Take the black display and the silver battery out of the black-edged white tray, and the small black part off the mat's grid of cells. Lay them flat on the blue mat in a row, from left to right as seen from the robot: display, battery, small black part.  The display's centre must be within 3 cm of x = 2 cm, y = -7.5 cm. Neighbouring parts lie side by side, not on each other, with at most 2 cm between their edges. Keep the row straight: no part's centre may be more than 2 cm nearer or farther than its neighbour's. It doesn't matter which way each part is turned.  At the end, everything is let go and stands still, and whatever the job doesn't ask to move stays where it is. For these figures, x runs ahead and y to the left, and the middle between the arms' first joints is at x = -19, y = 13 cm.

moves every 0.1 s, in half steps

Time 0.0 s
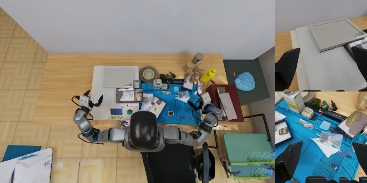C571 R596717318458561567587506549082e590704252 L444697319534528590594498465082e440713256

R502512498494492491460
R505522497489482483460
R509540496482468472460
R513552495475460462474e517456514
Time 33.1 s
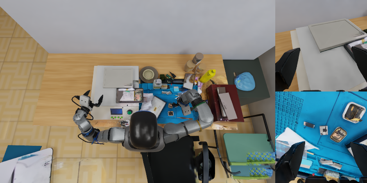C571 R575736308500600500406500466077e590674278 L444697319534528590594498465082e440713256

R497498495498500502508
hold
hold
hold
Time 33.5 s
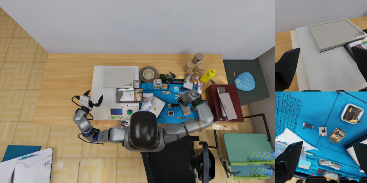C571 R575736307500600500406500466081e590674278 L444697319534528590594498465082e440713256

hold
hold
hold
hold
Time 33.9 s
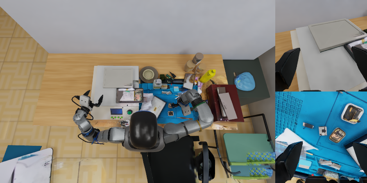C571 R575736307500600500406500466081e590674278 L444697319534528590594498465082e440713256

hold
hold
hold
hold
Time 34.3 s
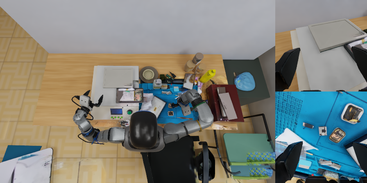C571 R575736307500600500406500466081e590674278 L444697319534528590594498465082e440713256

hold
hold
hold
hold
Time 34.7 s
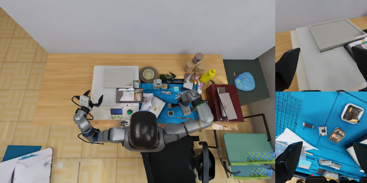C571 R575736307500600500406500466081e590674278 L444697319534528590594498465082e440713256

done
